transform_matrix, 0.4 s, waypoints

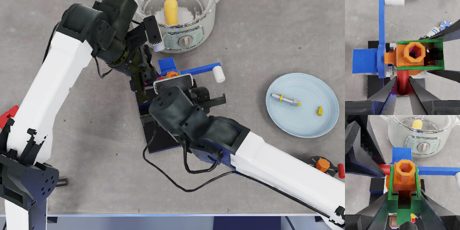R 343 -11 224, 78 13 -62, 21 -98 6, 34. L 378 32 227, 5 -52 -85, -98 -20 7, 13. Camera 2 6 878, 41 -1 -91, -2 -100 0
right matrix: 0.595 0.208 0.777 0.343 0.174 -0.976 0.128 -0.011 0.785 0.059 -0.617 0.224; gripper: 0.034
left matrix: 0.208 -0.977 0.048 0.378 -0.831 -0.202 -0.518 0.032 0.516 0.068 -0.854 0.227; gripper: 0.013

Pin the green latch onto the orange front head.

right matrix: 0.595 0.212 0.775 0.343 0.175 -0.976 0.132 -0.011 0.784 0.058 -0.618 0.224; gripper: 0.000
left matrix: 0.207 -0.977 0.050 0.377 -0.831 -0.203 -0.518 0.032 0.516 0.066 -0.854 0.227; gripper: 0.026
